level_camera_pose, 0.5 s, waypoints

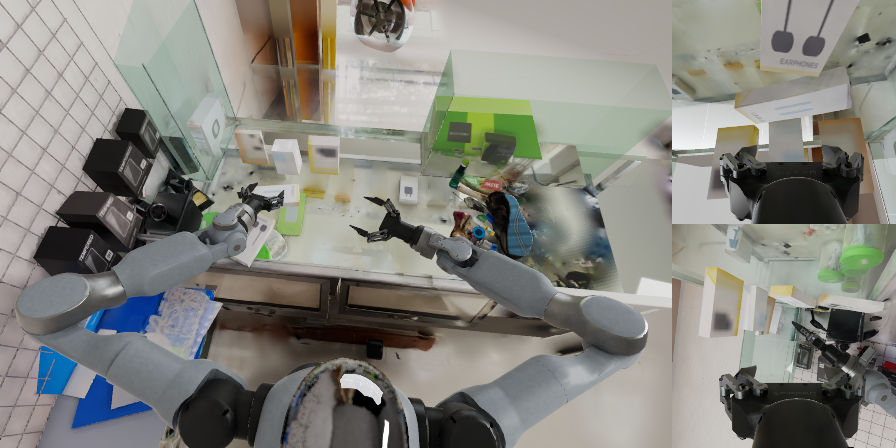R 75 873 472, -88 6 47, -45 15 -88, 93. L -195 943 593, 23 52 82, -96 -1 28, 89. Camera 1038, 1 90 44, 100 -1 0
R519718368412506547455515412093 L451736398523552582404499528089

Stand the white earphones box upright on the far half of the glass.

L439745367523586546410501543090
